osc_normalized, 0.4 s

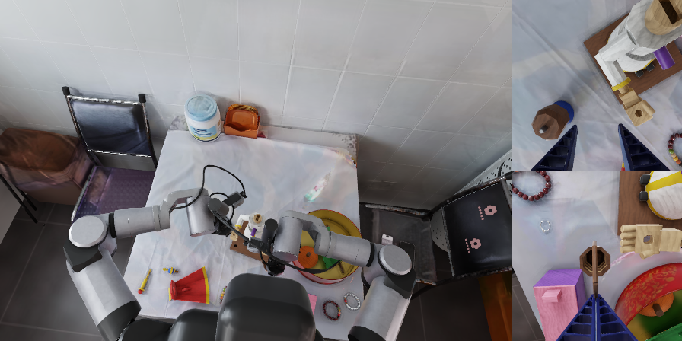R 292 -66 168, -4 11 -99, 97 -23 -7, 3. L 407 126 196, 28 -18 -94, -70 -71 -7, 41. Camera 28 0 1264, 49 3 -87, 11 -99 2

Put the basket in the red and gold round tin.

[0.057, -0.299, 0.125, 0.007, 0.173, 0.000, 1.00, -0.067, -0.166, 0.013, -0.110, -0.111, 0.215, 0.22]
